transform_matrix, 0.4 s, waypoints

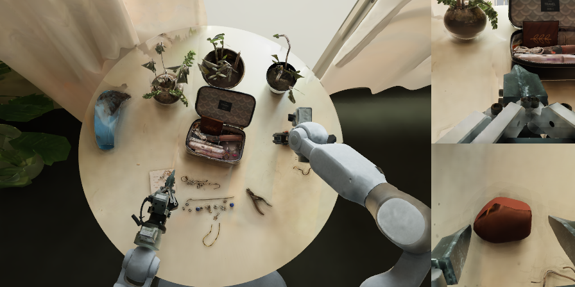R 593 -133 34, 23 2 -97, 16 -99 2, 77. L 416 225 98, 95 -12 -27, -13 -99 -1, 0. Camera 269 71 1353, 20 3 -98, 15 -99 0
right matrix: 0.960 0.158 0.231 0.593 0.158 -0.987 0.019 -0.133 0.231 0.019 -0.973 0.034; gripper: 0.077
left matrix: 0.270 -0.126 0.955 0.416 -0.041 -0.992 -0.119 0.225 0.962 -0.006 -0.273 0.098; gripper: 0.000

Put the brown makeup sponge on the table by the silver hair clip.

right matrix: 0.964 0.132 0.229 0.592 0.129 -0.991 0.030 -0.129 0.231 0.001 -0.973 0.011; gripper: 0.078
left matrix: 0.270 -0.125 0.955 0.416 -0.042 -0.992 -0.118 0.225 0.962 -0.008 -0.273 0.098
